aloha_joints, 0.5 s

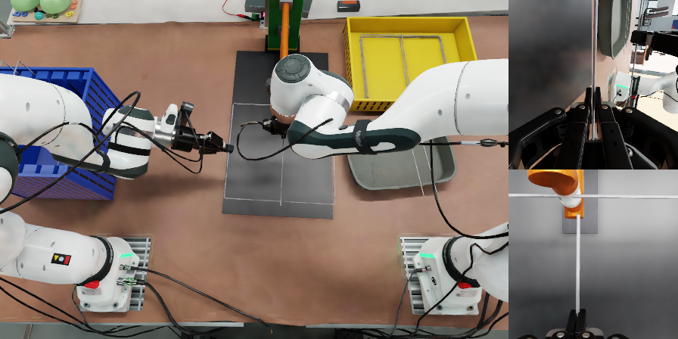R joints 35 18 21 -113 -14 131 68, 365 -31 188, 8 -1 -100, -7 -100 1, 4. L joints -8 6 -20 -150 -102 124 64, 326 139 171, -7 -91 -42, -2 -42 91, 6. Camera -48 32 1041, 33 3 -94, 0 -100 -3
[-0.145, 0.109, -0.342, -2.621, -1.773, 2.158, 1.110, 0.07, 0.607, 0.309, 0.371, -1.977, -0.243, 2.284, 1.181, 0.04]

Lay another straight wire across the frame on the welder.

[-0.145, 0.108, -0.342, -2.622, -1.774, 2.158, 1.110, 0.00, 0.600, 0.346, 0.359, -1.942, -0.255, 2.299, 1.157, 0.00]
